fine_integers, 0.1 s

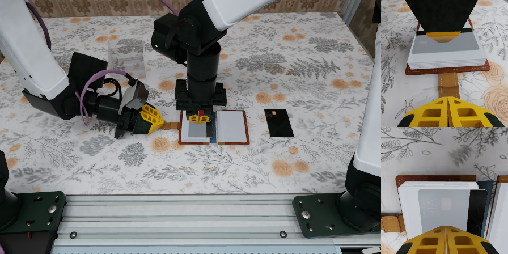R 215 -41 27, 3 4 -100, -2 -100 -5, 0. L 216 53 13, -3 -93 -37, -100 5 -4, 0. Camera -161 -33 457, 63 2 -77, 0 -100 -2
21476,-4055,2658,-30960,373,-515,0,21631,5286,1288,14252,-15373,10086,0

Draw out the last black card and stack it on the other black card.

20819,-5266,2188,-31398,313,-4,0,21032,5845,434,14844,-15229,9524,0
